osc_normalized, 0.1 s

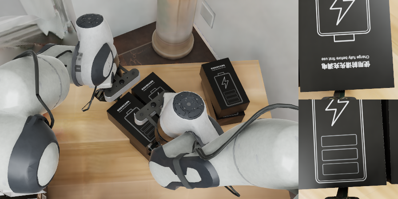R 421 -27 107, 16 13 -98, 66 -75 1, 0. L 572 110 100, -13 -11 -98, -66 75 0, 0. Camera 6 18 1166, 47 -1 -88, -2 -100 0

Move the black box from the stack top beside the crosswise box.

[-0.029, -0.018, 0.004, -0.001, 0.009, -0.002, 1.00, 0.018, 0.017, 0.019, -0.001, -0.004, 0.005, 0.99]
